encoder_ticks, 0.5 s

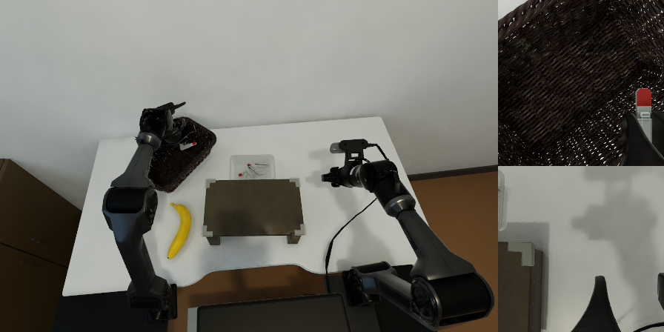R joints 7 65 -47 -1 49 8, 276 -261 201, 47 0 -88, 0 -100 0, 43. L joints -10 118 -101 0 61 -22, 477 231 156, 31 -9 -95, 24 -96 17, 14. Camera -108 25 924, 52 -2 -85, -7 -100 -2
2123,2790,1512,2034,2606,2137,43,1935,3386,893,2047,2739,1795,14

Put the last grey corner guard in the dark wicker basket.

2123,2790,1512,2034,2606,2137,44,1974,3472,1023,2103,2517,1650,0
